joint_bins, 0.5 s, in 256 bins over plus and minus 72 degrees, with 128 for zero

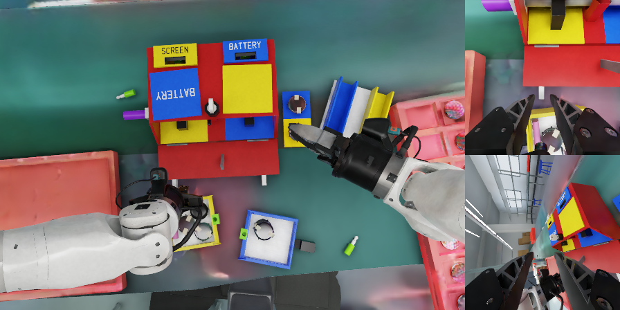R joints 38 -76 -100 -119 -167 5 72, 396 -76 245, 48 84 -26, -13 -23 -96, 38. L joints -2 -35 42 -130 -133 -6 60, 296 176 54, 31 2 -95, 6 -100 0, 29. Camera 301 -1 868, 9 5 -99, 0 -100 -5

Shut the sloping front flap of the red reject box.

128 128 128 128 128 128 128 118 132 125 129 133 130 126 125 86
